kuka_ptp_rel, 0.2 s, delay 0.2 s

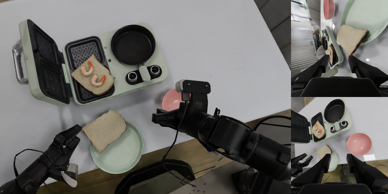R joints 42 75 -64 -11 52 66, 264 -89 210, 47 24 -85, -23 -90 -38, 42. L joints 12 85 -26 88 -52 48, 296 193 111, 55 -65 -51, -33 40 -86, 51. Camera 175 12 763, 26 -8 -96, -29 -96 1

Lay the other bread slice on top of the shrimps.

R: PTP_REL {A1 0.03, A2 0.15, A3 -0.14, A4 -0.01, A5 0.04, A6 0.03}
R: GRIP(40.6)
L: GRIP(49.8)
